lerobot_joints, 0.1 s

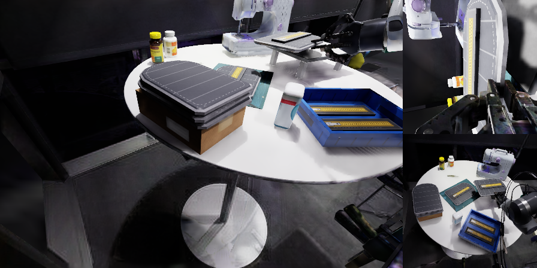R joints -31 18 11 -132 139 138 111, 637 -145 124, 92 16 -35, -34 -6 -94, 15. Camera 289 508 273, 64 -44 -63, -54 -84 4
{"j1.pos": -31.0, "j2.pos": 17.7, "j3.pos": 11.1, "j4.pos": -132.2, "j5.pos": 138.5, "j6.pos": 138.1, "j7.pos": 110.8, "grip.pos": 17}

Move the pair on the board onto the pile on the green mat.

{"j1.pos": -29.2, "j2.pos": 18.3, "j3.pos": 12.6, "j4.pos": -131.2, "j5.pos": 135.7, "j6.pos": 138.9, "j7.pos": 112.1, "grip.pos": 0}
